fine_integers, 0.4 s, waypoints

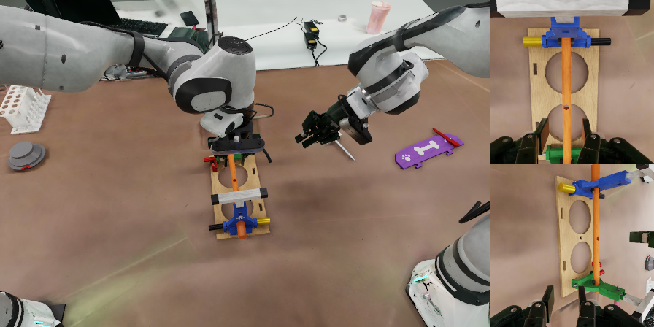R 404 -229 167, -2 71 -70, -1 70 71, 31. L 344 -20 174, -1 6 -100, -4 100 6, 43. Camera -202 3 857, 62 -6 -79, -10 -99 0
40433,-22912,16749,280,-28808,-12100,3119,34418,-1973,17386,666,-31358,-892,4260

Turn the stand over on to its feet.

40396,-22977,16794,211,-28734,-12228,3116,35186,-2566,17145,601,-31400,-659,4230
